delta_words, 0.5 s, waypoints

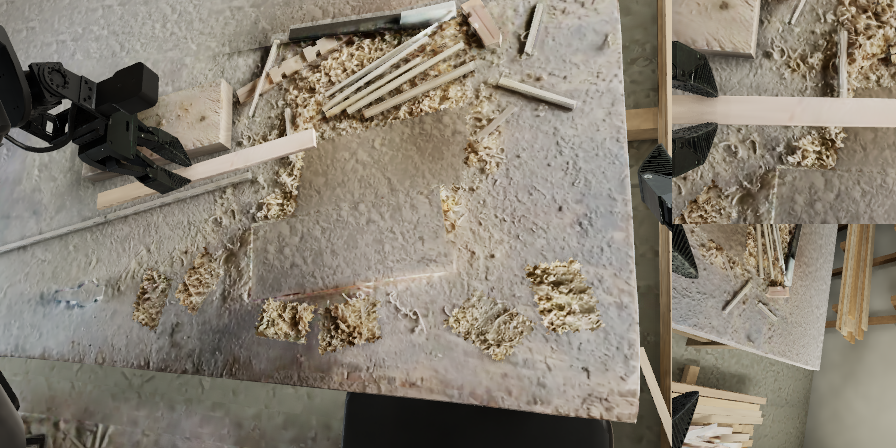R 134 498 220, -17 59 79, 98 2 19, 95. L -514 634 332, 12 99 -2, 11 -3 -99, 25. Camera 715, -36 88 30, 92 38 0

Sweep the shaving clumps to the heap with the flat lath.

L right 154 down 8 near 140 tipnear 2 cw 2 close 25
